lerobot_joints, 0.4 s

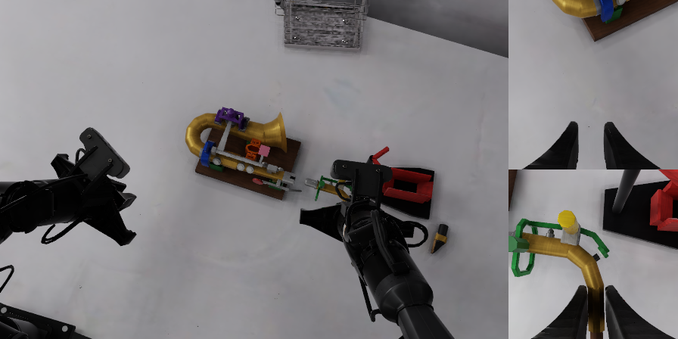R joints 28 103 -58 -16 26 32, 355 -111 78, 41 11 -91, 21 -98 -2, 11. L joints -8 69 -29 -28 29 43, 253 225 123, 44 -24 -87, -46 -89 1, 18. Camera 91 -45 899, 32 12 -94, 34 -94 0
{"right_j1.pos": 28.5, "right_j2.pos": 103.4, "right_j3.pos": -57.9, "right_j4.pos": -15.7, "right_j5.pos": 25.8, "right_j6.pos": 32.4, "right_grip.pos": 11, "left_j1.pos": -7.9, "left_j2.pos": 69.2, "left_j3.pos": -29.3, "left_j4.pos": -27.6, "left_j5.pos": 28.6, "left_j6.pos": 42.7, "left_grip.pos": 18}

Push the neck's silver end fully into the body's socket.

{"right_j1.pos": 30.9, "right_j2.pos": 106.8, "right_j3.pos": -58.4, "right_j4.pos": -22.2, "right_j5.pos": 24.4, "right_j6.pos": 41.0, "right_grip.pos": 0, "left_j1.pos": -6.1, "left_j2.pos": 65.9, "left_j3.pos": -29.2, "left_j4.pos": -24.1, "left_j5.pos": 28.7, "left_j6.pos": 36.6, "left_grip.pos": 18}
